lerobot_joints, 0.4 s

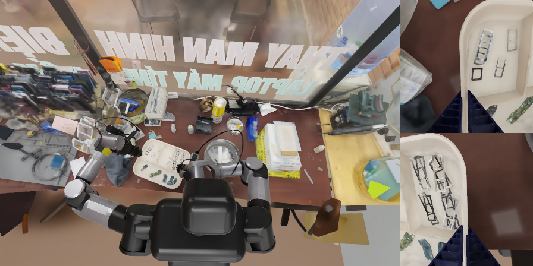R joints -63 -22 69 -116 -43 87 30, 257 85 99, 25 25 -94, -33 -89 -32, 7. L joints -35 77 -37 -88 96 71 96, 351 346 97, 4 -30 -95, -32 -91 27, 9. Camera 68 7 1322, 33 -1 -94, 2 -100 1
{"right_j1.pos": -63.1, "right_j2.pos": -21.7, "right_j3.pos": 69.2, "right_j4.pos": -115.8, "right_j5.pos": -42.6, "right_j6.pos": 87.2, "right_j7.pos": 30.5, "right_grip.pos": 7, "left_j1.pos": -34.6, "left_j2.pos": 77.0, "left_j3.pos": -37.0, "left_j4.pos": -87.5, "left_j5.pos": 96.0, "left_j6.pos": 71.1, "left_j7.pos": 96.4, "left_grip.pos": 9}

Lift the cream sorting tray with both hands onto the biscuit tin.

{"right_j1.pos": -62.9, "right_j2.pos": -32.6, "right_j3.pos": 64.0, "right_j4.pos": -124.6, "right_j5.pos": -49.0, "right_j6.pos": 87.3, "right_j7.pos": 25.6, "right_grip.pos": 0, "left_j1.pos": -37.1, "left_j2.pos": 78.8, "left_j3.pos": -36.6, "left_j4.pos": -98.2, "left_j5.pos": 93.9, "left_j6.pos": 71.6, "left_j7.pos": 82.6, "left_grip.pos": 0}
